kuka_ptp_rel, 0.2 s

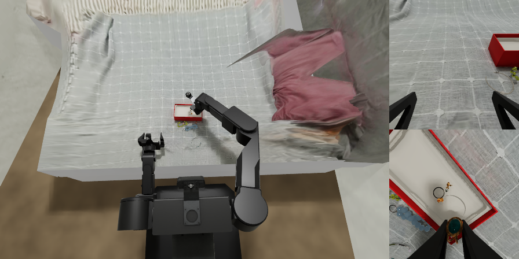R joints -75 11 96 -49 -82 6 63, 600 -53 82, 14 13 -98, 71 -71 1, 18. L joints -3 -5 1 105 5 -1 -31, 450 221 75, 94 -2 -34, -2 -100 0, 99. Camera -1 0 1235, 38 -3 -93, -4 -100 1

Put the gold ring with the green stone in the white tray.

R: PTP_REL {A1 0.49, A2 -1.34, A3 0.34, A4 2.91, A5 0.03, A6 1.89, A7 -0.44}
R: GRIP(14.1)
L: GRIP(98.9)
